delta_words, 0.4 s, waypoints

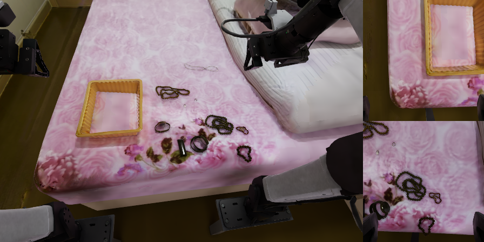R 235 272 403, -8 91 42, 98 -1 21, 88. L -320 256 298, -4 89 46, 99 -2 13, 98. Camera 569, 6 80 60, 100 -7 0

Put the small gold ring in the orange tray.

R left 35 down 47 away 44 tipnear 5 ccw 4 tipright 2 close 14
